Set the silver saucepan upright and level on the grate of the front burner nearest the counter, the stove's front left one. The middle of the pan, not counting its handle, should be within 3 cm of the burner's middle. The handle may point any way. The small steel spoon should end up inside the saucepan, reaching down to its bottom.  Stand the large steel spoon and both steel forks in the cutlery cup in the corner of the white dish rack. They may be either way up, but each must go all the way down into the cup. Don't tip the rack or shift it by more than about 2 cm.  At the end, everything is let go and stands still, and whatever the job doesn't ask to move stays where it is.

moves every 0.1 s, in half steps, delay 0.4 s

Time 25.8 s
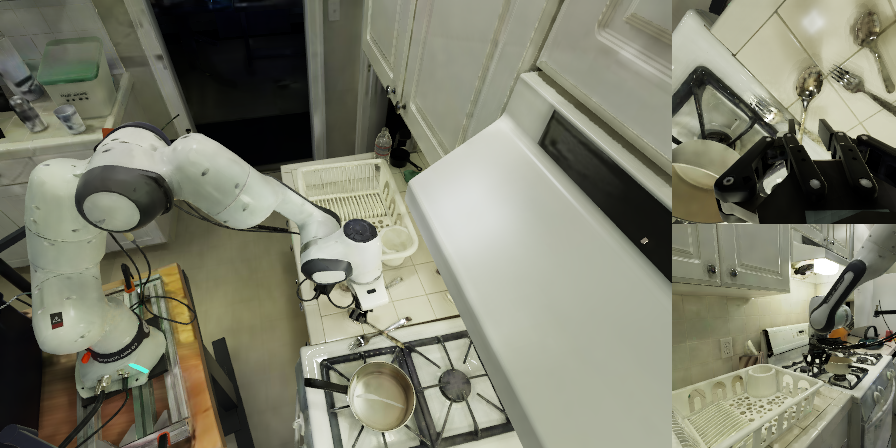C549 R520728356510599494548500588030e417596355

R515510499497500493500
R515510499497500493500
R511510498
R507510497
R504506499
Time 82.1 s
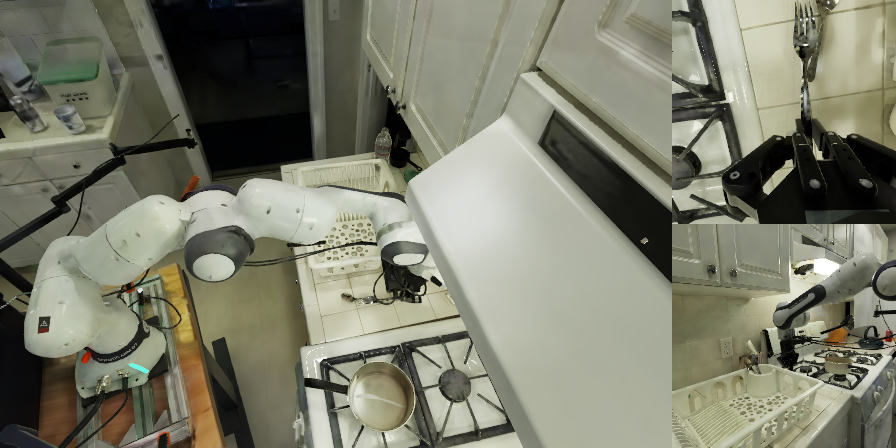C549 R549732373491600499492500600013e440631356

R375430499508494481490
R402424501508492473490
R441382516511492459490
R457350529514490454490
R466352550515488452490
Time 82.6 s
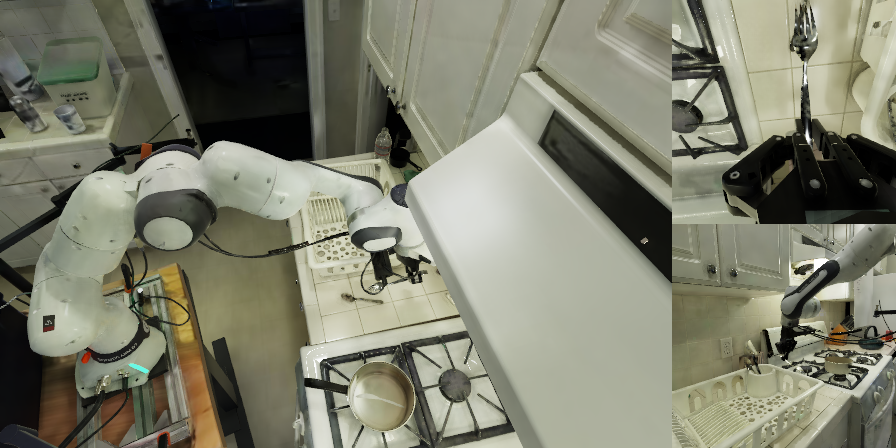C549 R550714379520598506486497599013e428608356

R475366566515488452490
R482408582513488458490
R488444590510490463490
R496468593509490469490
R497484571507494477490
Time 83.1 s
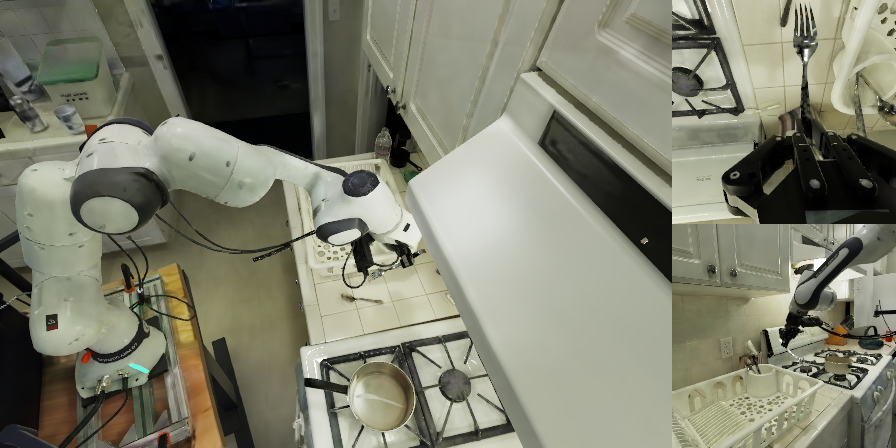C549 R549692383546588513481495598013e415594353

R504486573507494477490
R514486575508496475490
R522482587510496472490
R518486576509496477490
R523494581509496477490
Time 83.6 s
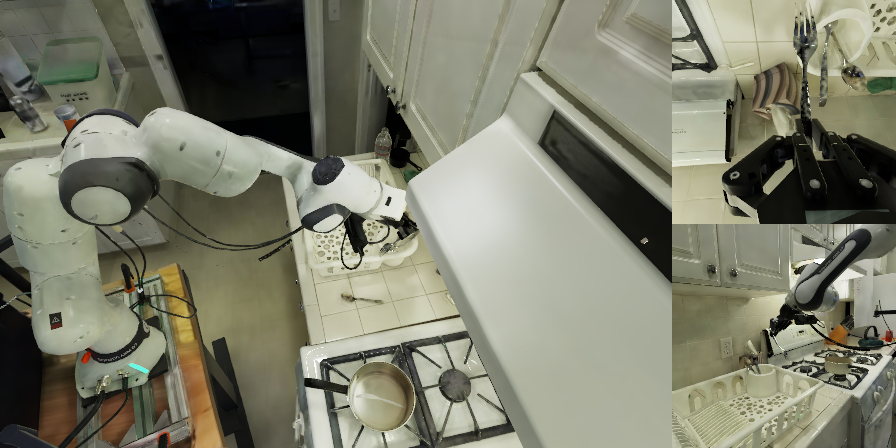C549 R550681398564574521474495596013e411592355

R529500584508496473490
R522528568509498479490
R512556550507498485490
R504582528504500493490
R497592512
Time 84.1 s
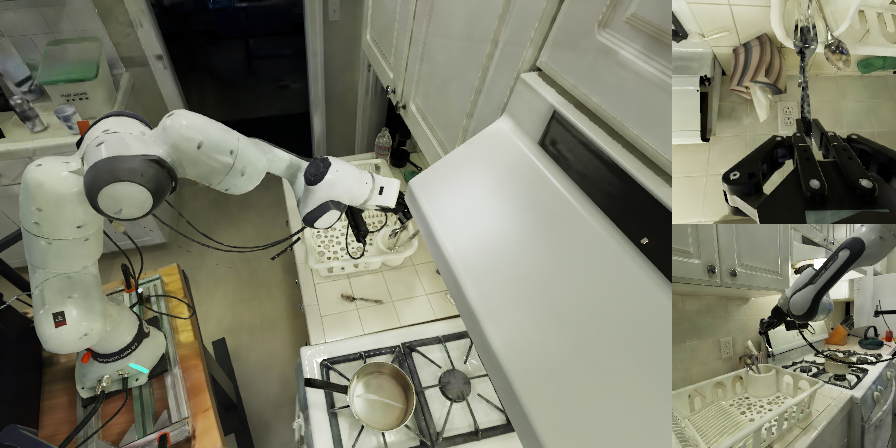C549 R554678411574562526470496595013e414596360

R494594509
R492588508
R492572510
R494558511506500499490
R494546511506500499490
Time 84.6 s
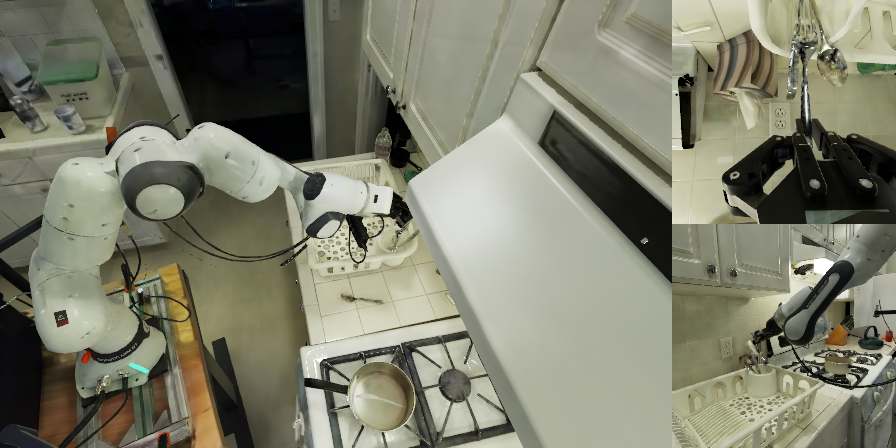C549 R555689416579555527468498595013e420604366

R494540511506498501490
R494534511
R495528513
R495520513
R495518515
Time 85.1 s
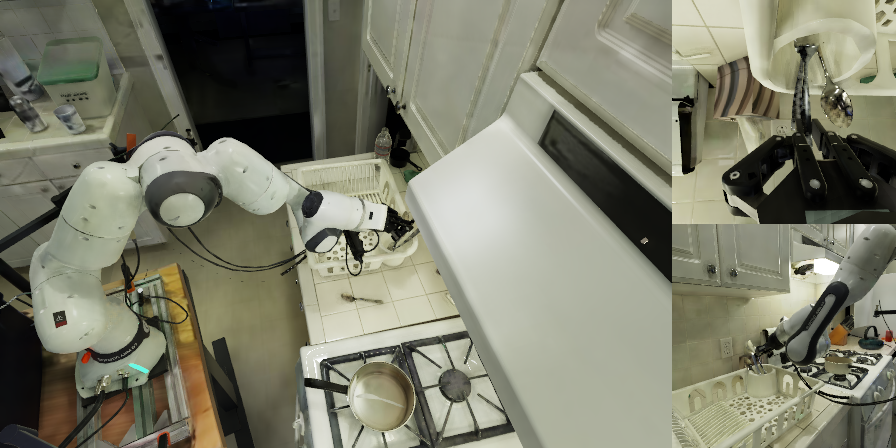C549 R554703416579555527469498595013e425611369

R493516515
R493516513
R493516513
R495512513
R495506513
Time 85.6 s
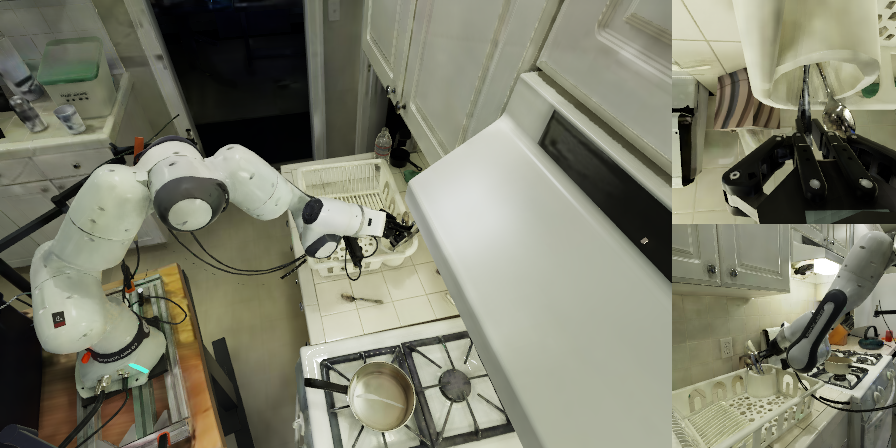C549 R554708415579555527469498595013e427614369

R495502513
R495500513
R495500513
R495500513
R496500509
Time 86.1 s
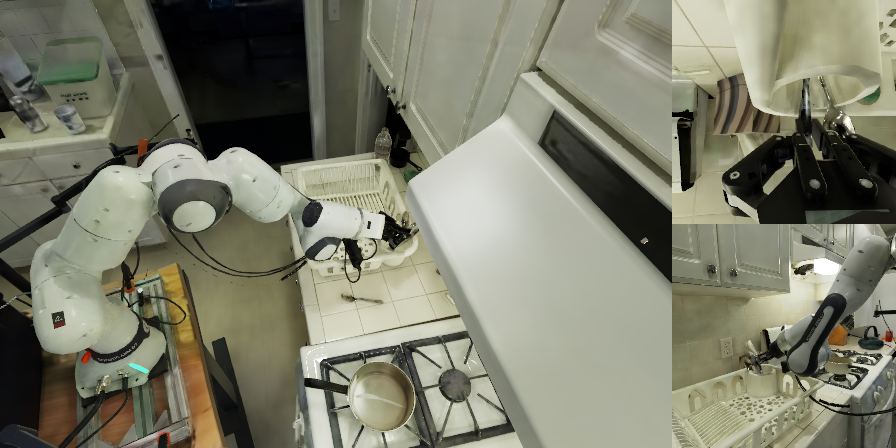C549 R553711415579555527469498595013e428616369

R497500505
hold
hold
hold
hold
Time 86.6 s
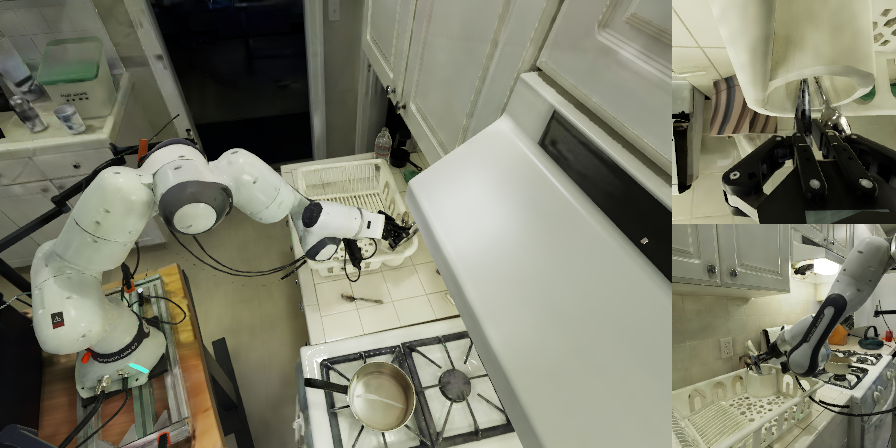C549 R553711417578555529468496595013e428616369

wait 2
R498500500500500500515
R498500500500500500515
R498500500500500500515
R498500500500500500507
hold
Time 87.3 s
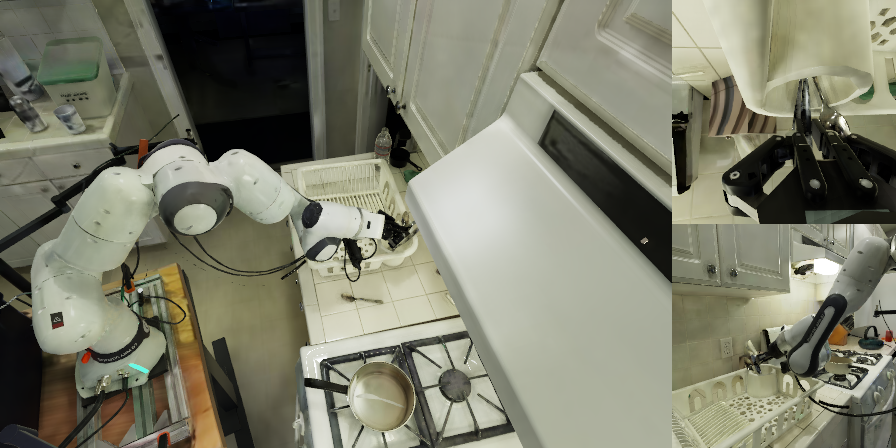C549 R553711417578555529468495595013e428616369

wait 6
R491492496500500502500
R481482494497500503500
R461464481496502509500
R443444469494502517500
R437454441492506527500
R437472416492510537500
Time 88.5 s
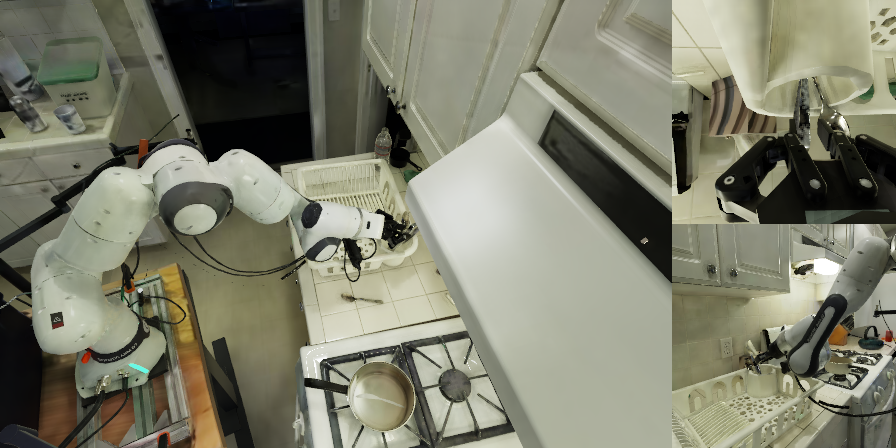C549 R553711417578555529468495595028e428615368

R445488416492512535500
R452506410492514537500
R459522407493514539500
R463530406493514539500
R466530402495516540500
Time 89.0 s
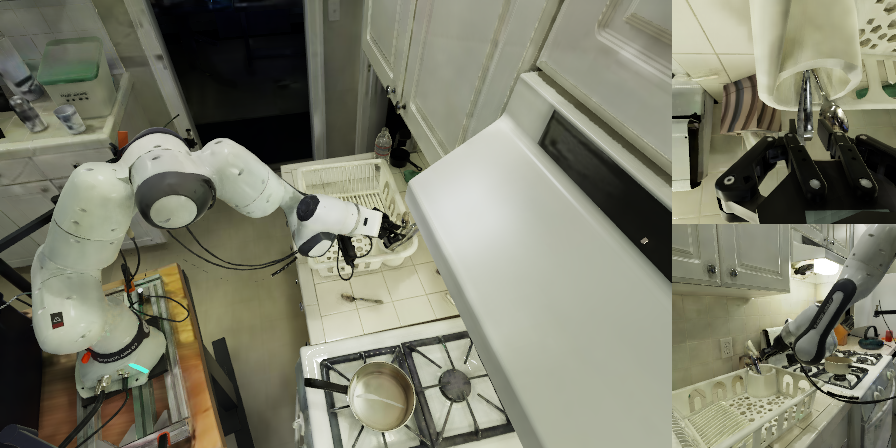C549 R547706411574562526470495595028e423607365

R468528403495516540500
R467526409497516540500
R464528412497516542500
R459532415496518546500
R466522439498516538500
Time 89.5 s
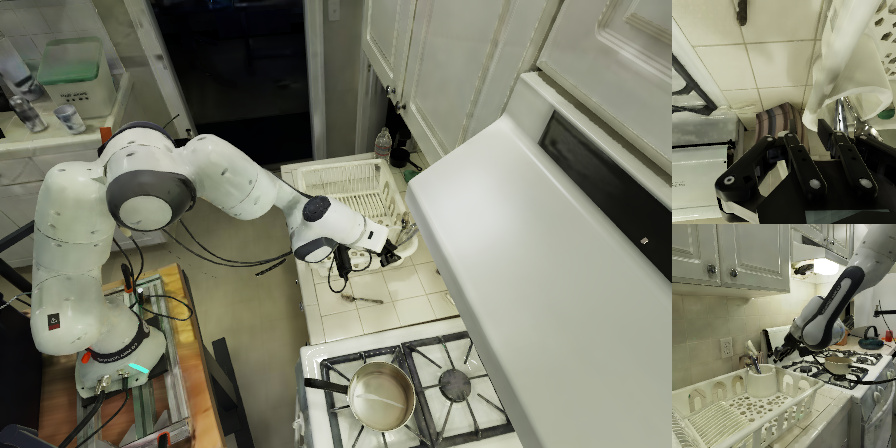C549 R543711394561577518480494598028e420600358

R465524464497518540500
R459530481499520543500
R454536494496522546500
R457536499496520544500
R469532503496518538500
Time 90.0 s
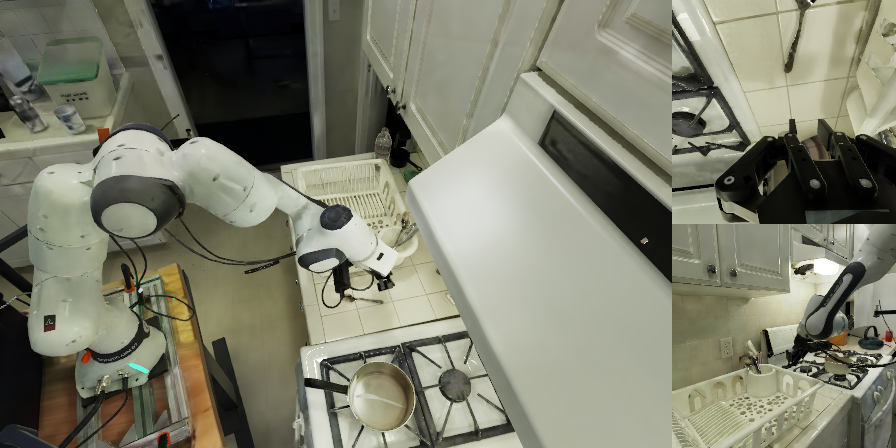C549 R538719378543590509491494599028e419598354

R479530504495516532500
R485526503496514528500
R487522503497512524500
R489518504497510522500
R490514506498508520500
